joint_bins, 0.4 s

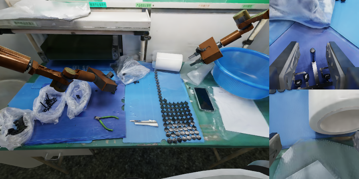R joints 23 48 -70 -62 29 -50 71, 710 -480 120, 23 62 -75, 94 -34 1, 64. L joints -18 68 37 -97 -19 19 -99, 659 3 50, 40 -59 -69, -83 -55 -1, 22. Base. Head -10 48. Camera 119 -9 582, 66 -13 -74, -17 -98 2

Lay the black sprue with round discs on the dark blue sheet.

128 128 128 128 128 128 128 194 114 122 131 113 121 128 130 67 128 128 128 128 128
